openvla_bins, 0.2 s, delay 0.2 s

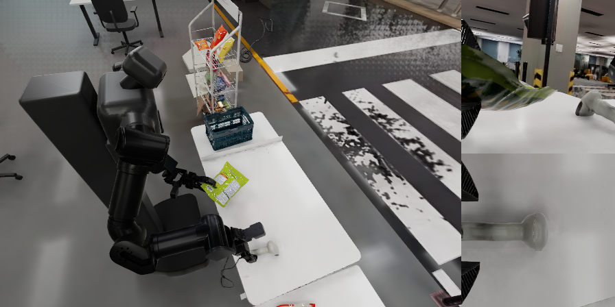R 94 425 968, 45 49 75, 26 73 -63, 64. L -92 182 1177, 97 24 -10, -11 71 70, 50. Camera 1139, 0 -65 -76

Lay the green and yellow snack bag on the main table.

128 128 128 128 128 128 172 127 135 133 130 128 129 114
